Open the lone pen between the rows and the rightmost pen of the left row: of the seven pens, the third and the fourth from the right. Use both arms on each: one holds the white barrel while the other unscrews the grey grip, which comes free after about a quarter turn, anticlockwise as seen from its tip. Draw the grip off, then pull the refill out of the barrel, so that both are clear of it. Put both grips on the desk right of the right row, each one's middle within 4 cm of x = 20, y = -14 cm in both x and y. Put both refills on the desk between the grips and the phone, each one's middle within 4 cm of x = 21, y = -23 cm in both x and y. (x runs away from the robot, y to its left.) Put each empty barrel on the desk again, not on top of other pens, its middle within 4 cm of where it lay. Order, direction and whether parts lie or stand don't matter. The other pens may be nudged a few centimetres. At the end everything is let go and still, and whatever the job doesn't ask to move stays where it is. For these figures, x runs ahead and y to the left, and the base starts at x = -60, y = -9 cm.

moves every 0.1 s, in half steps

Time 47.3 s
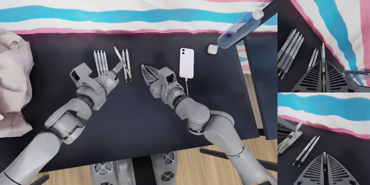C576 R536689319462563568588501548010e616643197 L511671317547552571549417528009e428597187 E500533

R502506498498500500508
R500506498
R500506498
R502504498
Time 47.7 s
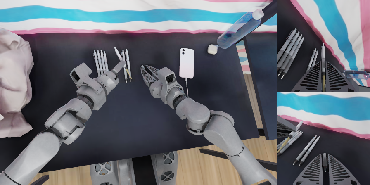C576 R535689319462563568588501548018e616643197 L511671317547552571549417528009e428597187 E500533

R504488497
R505472495
R498442482504500501500
R492424467
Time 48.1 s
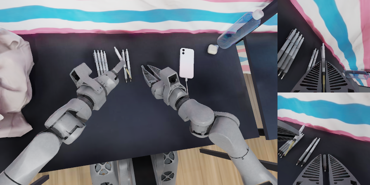C576 R536682316463563568588500548018e615643196 L511671317547552571549417528009e428597187 E500533

R478426451504500503507
R469432445505500505507
R456442440503498504508
R454446439504500503505e470512482
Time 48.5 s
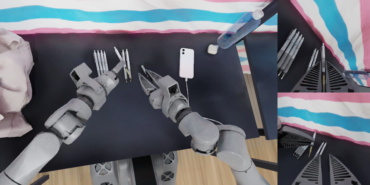C576 R530669305462560570588500547025e611646192 L511671317547552571549417528009e428597187 E500533

R442458452504500503506e467508488
R436472463506498503505
R452482479
R471498508
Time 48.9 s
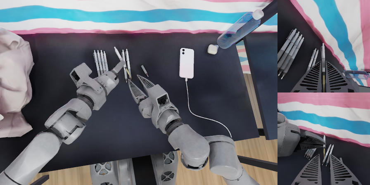C576 R521665299461559571588500548029e606647191 L511671317547552571549417528009e428597187 E500533

R480512526
R484514530
R488508527
R489506523500500502495
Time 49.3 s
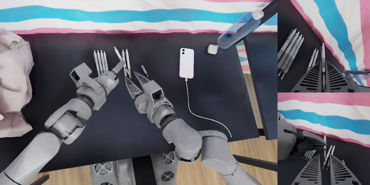C576 R518669303461558571588501548028e605646193 L511671317547552571549417528009e428597187 E500533

R489504519500500502495
R490502517
R490502513
R490500513
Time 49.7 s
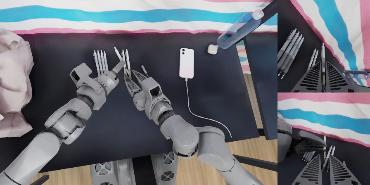C576 R517671306461559571588501548024e605645194 L511671317547552571549417528009e428597187 E500533

R490500511
R492500511
R492500511
R495498507
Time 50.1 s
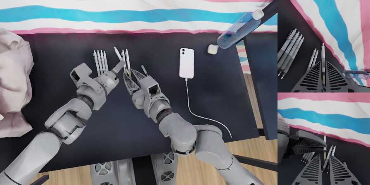C576 R516672307461559571588501548024e604645195 L511671317547552571549417528009e428597187 E500533

R495494505
R496494503
R496494503
R496496503
R496496503
R498496502
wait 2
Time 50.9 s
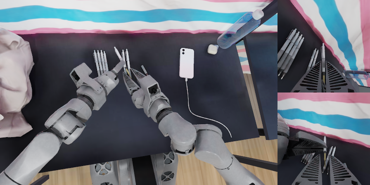C576 R516671307460558571588501548024e604645195 L511671317547552571549417528009e428597187 E500533

R498498500502500500475
R498498500502500500475
R500500500500500500493
hold
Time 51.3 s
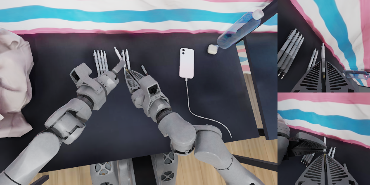C576 R516671308461558572588501548004e604645195 L511671317547552571549417528009e428597187 E500533

hold
hold
R506502487
R513502476
R524502455
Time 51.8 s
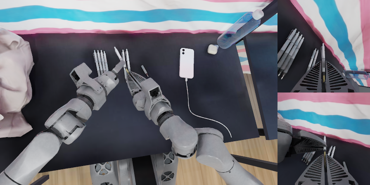C576 R517671304461557572588501548004e606646193 L511671317547552571549417528009e428597187 E500533

R532502440
R527506449
R529510447
R536510438
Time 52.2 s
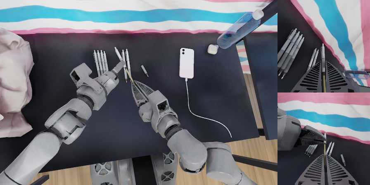C576 R522669294460557572588501548004e611648185 L511671317547552571549417528009e428597188 E500533

R531512448
R544514486496504497496e514504474 L497506506494504515491
R562512520496508497496e511500491 L492514511490510529491
R562514531496506497496 L496508518489514535491
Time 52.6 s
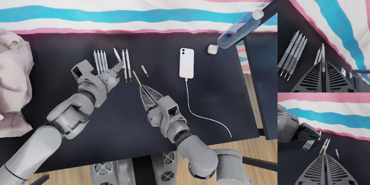C576 R531670293462558572589502546004e615649180 L509675317542562566560426530009e430595192 E500533

R562516535496506497496 L497510520487514537491
R565520539497508496496 L500508518489512537491
R563522541497508496496 L502506518489514535491
R561522544496508497496 L502510514487514535491
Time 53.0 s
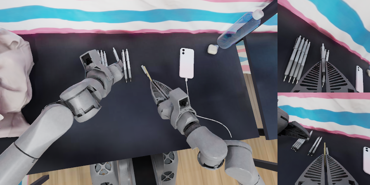C576 R542674300466560572591502542004e619647182 L507679319529577556579447531009e436591203 E500533

R560520548498508498496 L502510516489514537491
R556520550498508498496 L504512515489514537491
R557522554498508498496 L504512513487514535491
R555524556498508498496e521486523 L505512511487514535491
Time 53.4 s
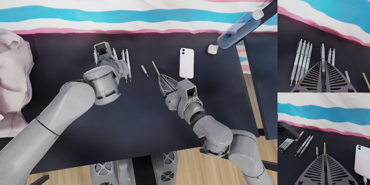C576 R552678308469562572593502538004e623646185 L506684321513588546592472527009e448586215 E500533

R555528554498510498496 L505512509489514537491
R546538547498510498496 L505514507489514537491
R537550539498508498496 L507514507487514537491e604452554
R521542523 L507512507493508521491e574458536
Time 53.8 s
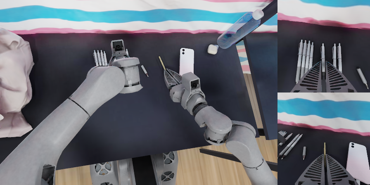C576 R559685315473563573594502533004e624644188 L505690320495592538598497521009e463581224 E500533

R511526512 L512498516501502506491
R503516504 L505502509
R506514503 L504508503
R506512503 L500508502e507482505
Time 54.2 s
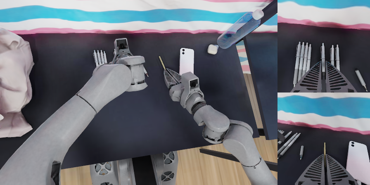C576 R560688317474563573595502532004e625644187 L506691321493592538598499520009e468578226 E500533

R504512501 L500508500e509478505
R504510499500500498514 L501494506502500498514
R504508499498500498510 L501496504500500498509
R504506501498500498508 L500498502500500500508
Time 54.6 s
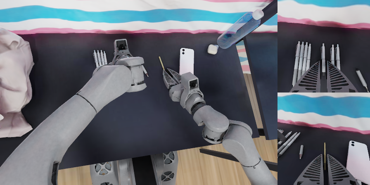C576 R560689317474563573595501532012e625644187 L506691322493592538598499520017e469576227 E500533

R504506501
R506506501
R504504501
R502484500 L500488500
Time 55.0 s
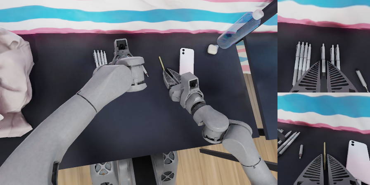C576 R560689317475564573595501532012e625644188 L506691322493592538598499520017e469575227 E500533

R502462500 L500476500
R486444496496500514508 L484468496
R475446491493498523508 L472470496e476462495
R474458486493498523506 L468476496e480458495
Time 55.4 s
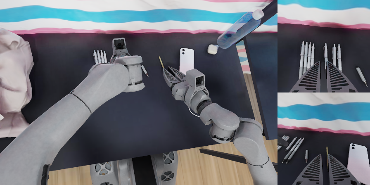C576 R558680316468563570594511532018e624644189 L503687319493593537598500520017e466571226 E500533

R483480488494498513500 L481476508
R485484490494498511509 L485482508
R485480492494500513509 L484492500
R487478494496500514506 L482494498e494472497
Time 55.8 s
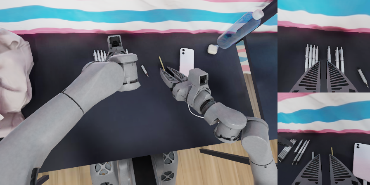C576 R554676314462563568592520533026e623644190 L500684319493592538598499520017e464568225 E500533

R491484495497500510500 L484496496e500468500
R491486493497498508500 L489482509
R493488495497500508500e514494504 L493486507
R494488497497500508500e516494504 L490496503
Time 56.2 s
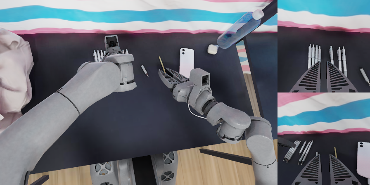C576 R552674312458563566591526533026e623644190 L498683319493592538598499520017e464563225 E500533

R500486502 L490498501e504480501
R498486502499500506500 L490498499e506474501
R497486504499500506500 L497486508502502498500
R498490502 L503490508
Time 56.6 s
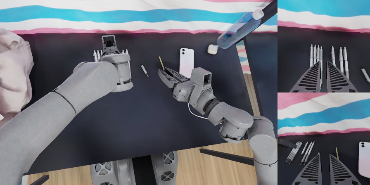C576 R551673311456562565590529533026e624644190 L497682319494592538598499519017e464561225 E500533

R502494502
R504496503
R502496502
R502496502
hold
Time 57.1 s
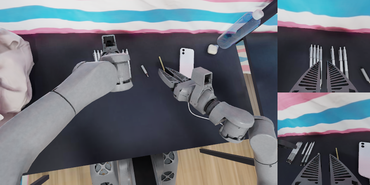C576 R552672312456562565590530533026e624644190 L497682319494592538598498519017e464560225 E500533

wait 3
L498508500
L498516500
L498516500
L500518500
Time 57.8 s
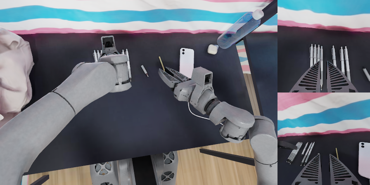C576 R552672312456562565590530533026e624644191 L496684319494592538598499519017e464561225 E500533

L502520500e517498506
L502518500e519494507
L505504509
L505508507
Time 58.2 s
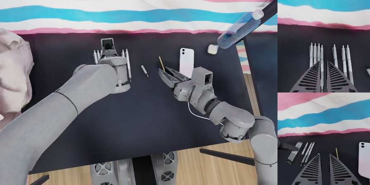C576 R552672312456562565590530533026e624644191 L495688319494592538598499519017e466561226 E500533

L504512503
L504512501
L502510500
L502510500
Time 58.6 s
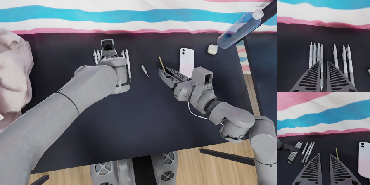C576 R552672312456562565590530533026e624644191 L496689319494592538598499519017e467562226 E500533

L504510503e516496504
L510508503e521496507
L516502502
L524502503
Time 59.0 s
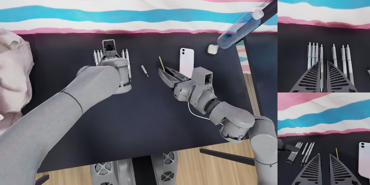C576 R552672312456562565590530533026e624643191 L497690320494592539598499519017e469561226 E500533

L526504503
L518498500
L510492497498500498505
L503492496
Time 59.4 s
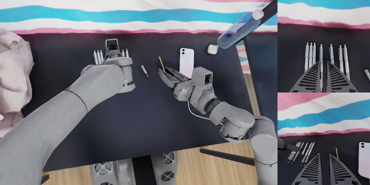C576 R552672312456562565590530533026e624643191 L499689320494592538598499519020e471561227 E500533

L496494497
L494498497
L492498497
L494498497e504490501
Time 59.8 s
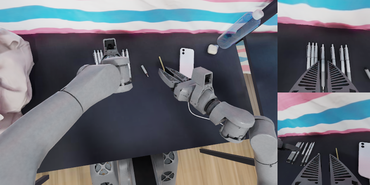C576 R552672312456562565590530533026e624643191 L497689320494592538598498519021e469561226 E500533

Le508490501
L507494505
L508498503
L506500501
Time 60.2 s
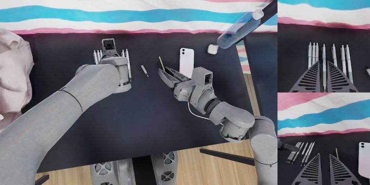C576 R552672312456562565590530533026e624643191 L496689319494592538598499519021e470559226 E500533

L506500501
L504500501
hold
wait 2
L504504503
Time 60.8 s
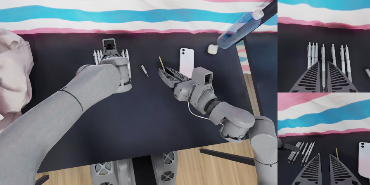C576 R552672312456562565590530533026e624643191 L497688319494592538598498519021e470559226 E500533

L505506505
L504510503
L502514498
L500514498
